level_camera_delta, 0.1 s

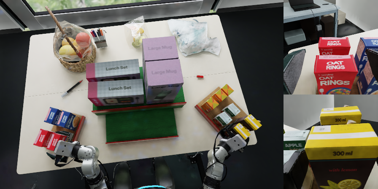R 436 819 89, 78 13 61, 62 1 -79, 81. L -373 751 36, -95 14 27, 27 1 96, 81. Camera 926, -1 95 31, 100 1 0

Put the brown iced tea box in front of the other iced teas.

R495469491499501500501 L500500500500500500501
